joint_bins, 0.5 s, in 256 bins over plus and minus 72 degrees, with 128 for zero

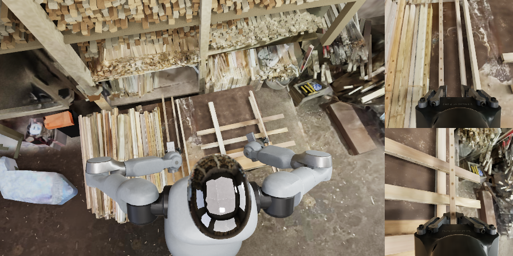R joints -36 42 -61 82 78 -23 63, 391 -422 83, 44 -52 -74, 12 -78 62, 12. L joints 36 -44 63 -102 -97 -6 -58, 348 167 106, 46 3 -89, 8 -100 0, 31. Camera -37 49 1579, 33 0 -94, -5 -100 -1

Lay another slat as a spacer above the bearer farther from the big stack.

125 133 128 118 125 131 124 0 133 114 128 143 131 123 128 77
